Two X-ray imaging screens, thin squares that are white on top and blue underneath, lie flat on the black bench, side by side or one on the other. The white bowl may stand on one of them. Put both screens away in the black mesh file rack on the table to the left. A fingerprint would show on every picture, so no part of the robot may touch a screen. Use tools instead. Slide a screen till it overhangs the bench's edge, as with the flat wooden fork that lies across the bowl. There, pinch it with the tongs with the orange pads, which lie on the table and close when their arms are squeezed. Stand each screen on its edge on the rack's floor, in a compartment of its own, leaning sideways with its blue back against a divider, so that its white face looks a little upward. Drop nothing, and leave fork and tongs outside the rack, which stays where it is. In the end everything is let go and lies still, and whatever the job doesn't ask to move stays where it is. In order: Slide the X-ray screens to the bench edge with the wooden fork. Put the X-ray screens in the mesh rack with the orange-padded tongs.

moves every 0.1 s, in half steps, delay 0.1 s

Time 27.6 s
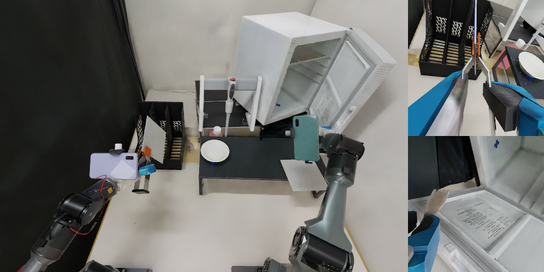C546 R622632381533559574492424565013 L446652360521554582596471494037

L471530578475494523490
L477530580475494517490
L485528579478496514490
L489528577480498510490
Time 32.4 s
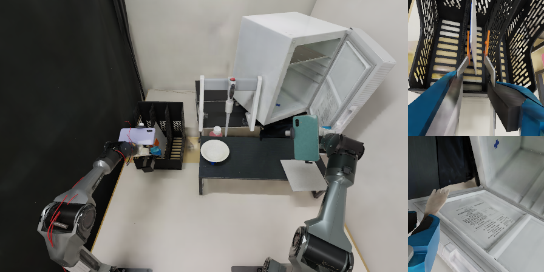C546 R622632381533559574492424565013 L439687401517574565597477501049

L501484462
L501476445
L502472436
L503468432
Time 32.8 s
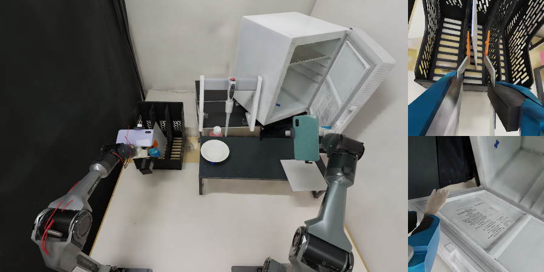C546 R622632381533559574492424565013 L439684395516574565597477502049

L505464431
L505458428
L507454427
L514454426500502497500
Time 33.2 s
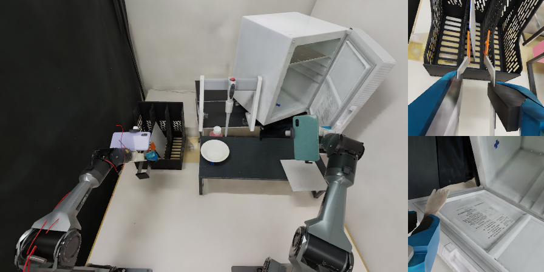C546 R622632381533559574492424565013 L439676384516574565597477502049

L521456425502502496500
L539468430505504490500
L556476436506506486500
L569488446508508482500
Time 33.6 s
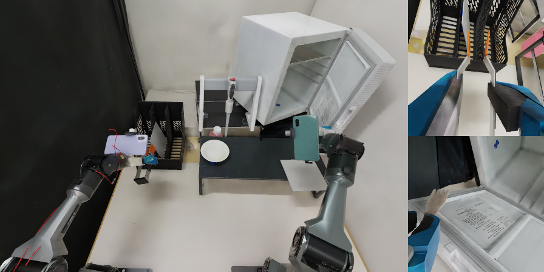C546 R622632381533559574492424565013 L444669373520572567596474500049

L579490456511508479500
L585490463513508475500
L588486466513508472500
L588484466511510471500
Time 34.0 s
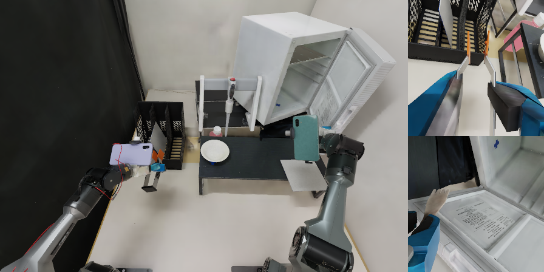C546 R622632381533559574492424565013 L456669365530566569593464494049

L590484465510510472500
L588484466510510472500
L588484466507510472500
L585484466506510471500
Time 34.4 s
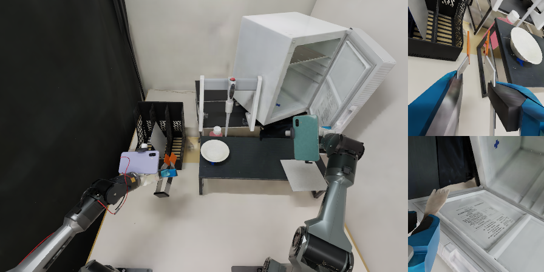C546 R622632381533559574492424565013 L469668359542559569587453486049

L585484466506510471500
L584484465503510470500
L584482465501508472500
L584480465501508472500
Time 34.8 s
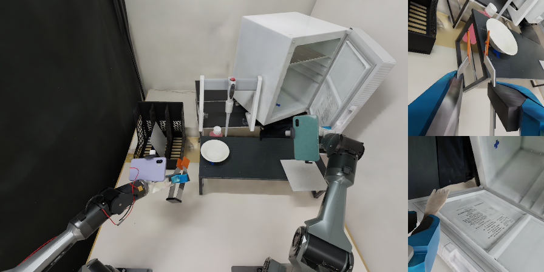C546 R622632381533559574492424565013 L483667353554552566579442480049

L582482466499508472500
L581486467498510474500
L581488467497510476500
L584494467494508476500
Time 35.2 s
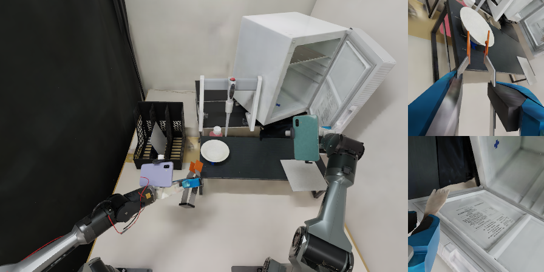C546 R622632381533559574492424565013 L495664348563546562571434476049

L584498467491508475500
L584500470490506477500
L582502472488506478500
L584502473488504478500
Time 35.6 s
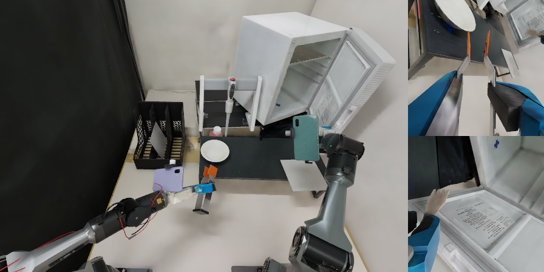C546 R622632381533559574492424565013 L510665341572541555561425475049

L585498475488504478500
L586494479488502478500
L586492479490502477500
L586492482490500477500
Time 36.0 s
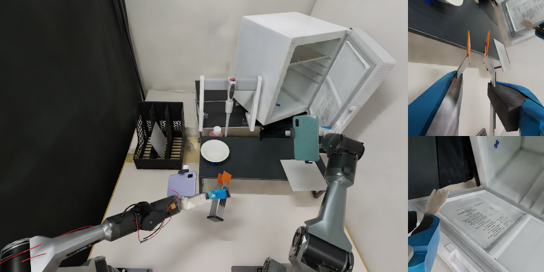C546 R622632381533559574492424565013 L524667336577539550554418479049

L586494482490500480500
L586494482491500481500
L586496482491500481500
L586496482491498478500
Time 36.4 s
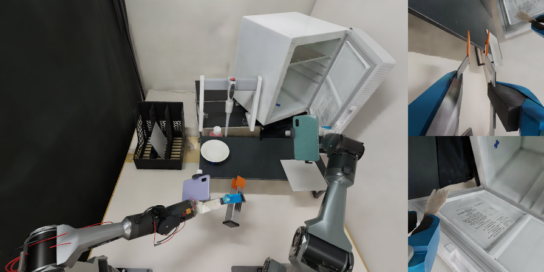C546 R622632381533559574492424565013 L537669332581536547548414483049

L584496483490498477500
L584496483490496477500
L586494482490496477500
L585494480491496478500
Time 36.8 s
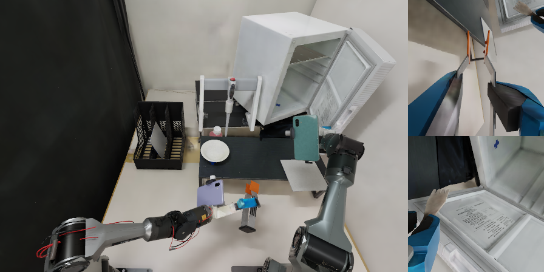C546 R622632381533559574492424565013 L551672328584531544540409487049

L583494482490496477500
L583494484491494475500
L583494484491494475500
L582492483491494473500
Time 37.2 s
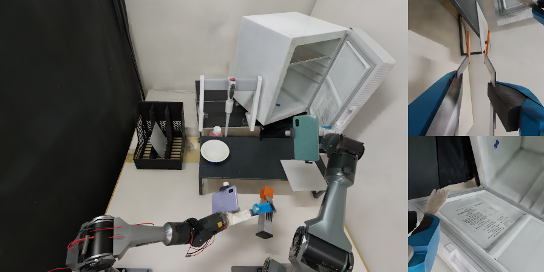C546 R622632381533559574492424565013 L566675324586525544532406492049

L582492483491494473500
L581494486491492473500
L580496490491492473500
L551490497494492478500
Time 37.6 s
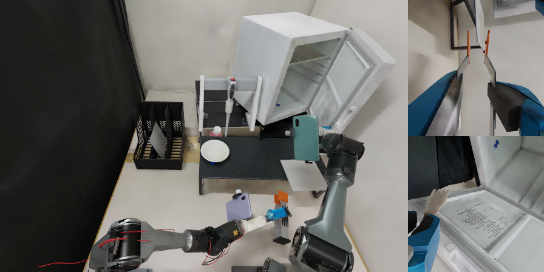C546 R622632381533559574492424565013 L580677321588518544521402497049

L545492502494492478500
L546490507495492480500
L546490507495494480500
L531490504497494484500
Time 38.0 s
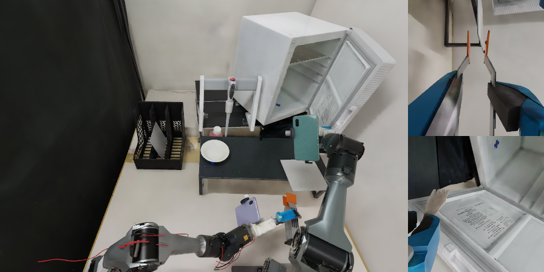C546 R622632381533559574492424565013 L588680321588512546514401499050

L524490505497494484500
L524486505498494486500
L522484504498496486500
L520486504498496486500
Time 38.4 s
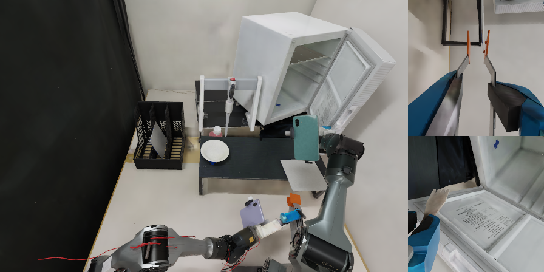C546 R622632381533559574492424565013 L592681321588510547511401501050

L517486504498496486500
L517484504499496487500
L515484502499496487500
L515482502499496487500
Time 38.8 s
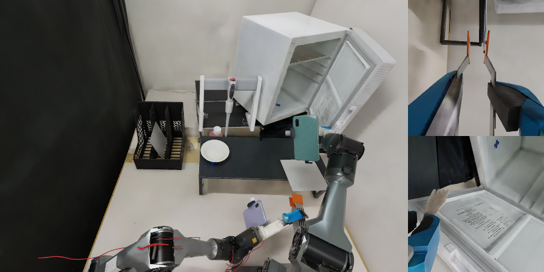C546 R622632381533559574492424565013 L595683322588507547508400502050

L508482503499496490500
L503480503499496490500
L500480503500496492500
L499478501500496492500
